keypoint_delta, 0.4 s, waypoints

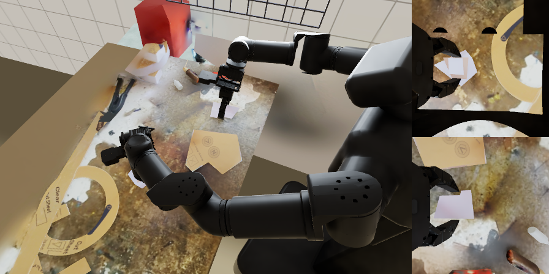R 81 943 795, -6 100 2, 29 0 96, 89. L -240 931 478, 0 100 0, -31 0 95, 71. Camera 942, 0 82 57, 100 0 0

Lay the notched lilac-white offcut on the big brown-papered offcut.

R500498500503499509495500487 L500500500505500486495500515
